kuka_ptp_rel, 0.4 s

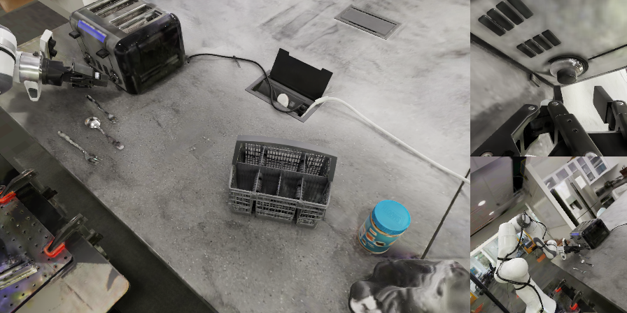R joints 36 40 7 -119 -92 109 -85, 543 211 59, 72 -59 -38, -5 -58 81, 38. Camera 153 -614 750, 47 38 -80, 62 -78 0

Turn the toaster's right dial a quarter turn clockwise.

PTP_REL {A1 -0.46, A2 0.29, A3 -0.38, A4 0.65, A5 -0.56, A6 0.78, A7 -0.65}
GRIP(37.7)
